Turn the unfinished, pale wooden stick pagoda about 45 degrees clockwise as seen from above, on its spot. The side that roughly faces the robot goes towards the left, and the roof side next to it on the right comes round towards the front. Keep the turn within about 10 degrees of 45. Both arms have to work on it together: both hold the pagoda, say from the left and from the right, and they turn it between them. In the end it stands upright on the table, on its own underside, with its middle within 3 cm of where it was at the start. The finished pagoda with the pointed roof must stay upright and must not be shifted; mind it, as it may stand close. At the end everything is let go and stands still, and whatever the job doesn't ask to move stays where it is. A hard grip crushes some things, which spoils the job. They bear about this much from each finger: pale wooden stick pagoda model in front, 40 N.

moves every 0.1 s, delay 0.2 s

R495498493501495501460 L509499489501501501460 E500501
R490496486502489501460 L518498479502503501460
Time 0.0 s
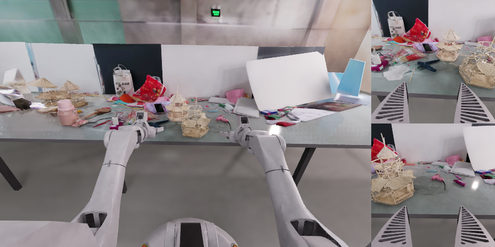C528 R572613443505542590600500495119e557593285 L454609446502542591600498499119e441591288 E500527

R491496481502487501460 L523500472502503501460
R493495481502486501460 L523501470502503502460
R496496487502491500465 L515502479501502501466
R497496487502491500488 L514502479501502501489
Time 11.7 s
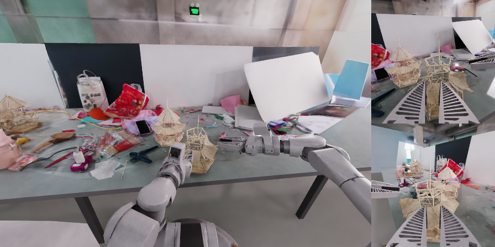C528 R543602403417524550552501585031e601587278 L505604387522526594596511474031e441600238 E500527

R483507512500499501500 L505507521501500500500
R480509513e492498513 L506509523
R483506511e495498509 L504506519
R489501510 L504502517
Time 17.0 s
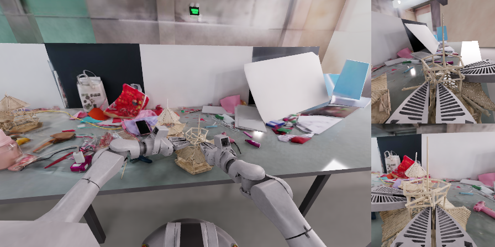C528 R525610410471524592595501530007e569602251 L508610415579525557556511418014e417584285 E500527

R495500496499507501500 L501500505500507500500
R496500497499504501500 L501500504500504500500
R496500498 L500500503
R497501499
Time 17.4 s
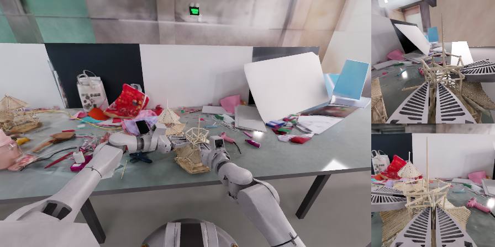C528 R524610410481524595598501519007e562602248 L508611416585525547546511412014e417579294 E500527

R497501499
R498501499
R498500499
R498500499
R498501499
R498501499500499500523 L501500500500500500517
R498501499500499500523 L501500500500500500517
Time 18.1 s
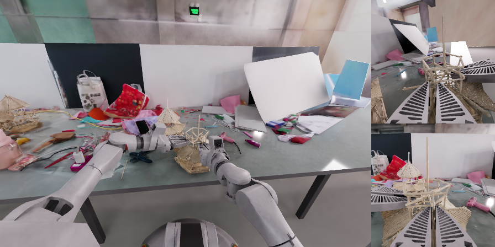C528 R524610410482524595598501518007e561602248 L508611416585525547545511412014e417578295 E500527

R500500500500500500515 L501500500500500500511
hold
hold
hold
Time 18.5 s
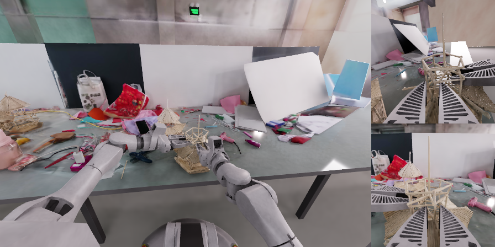C528 R523610409481525595598501519028e561602247 L508611416585525547545511412029e417578295 E500527

hold
R503499493 L494500496
R504499485 L487500493
R507501477 L478502488
R509502472 L473503485
R511499472 L473500484
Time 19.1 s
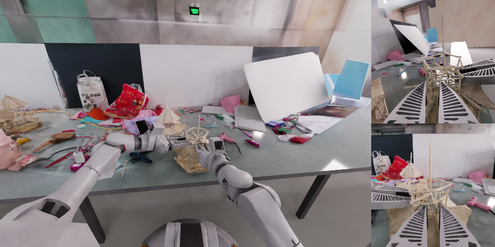C528 R523609405481524595598502520028e562601244 L505610415585525547545511412029e415578293 E500527

R511496475 L477498486
R510496480 L482498488
R509498485 L486500490
R509495483 L483495489
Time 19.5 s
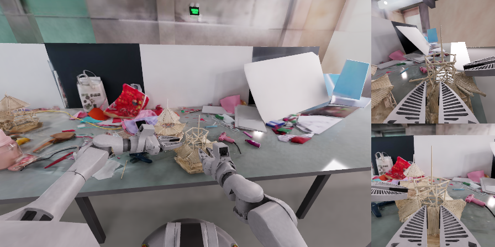C528 R525608394480524595598502520028e565600233 L495608410585524547545511412029e410578287 E500527

R510490479 L479491487
R509494486 L486495491e487493491
R507500495 L495502496e492495496
R505502500 L497503499
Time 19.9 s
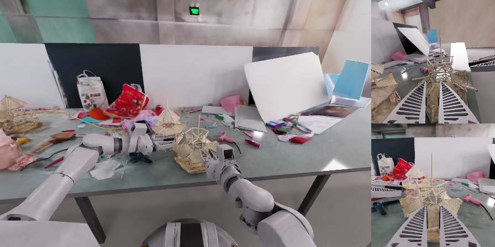C528 R526605388480524595598503520028e566599227 L490605406585524547545511412029e407577283 E500527

R505501500
R505501501
R504501501
R502501500
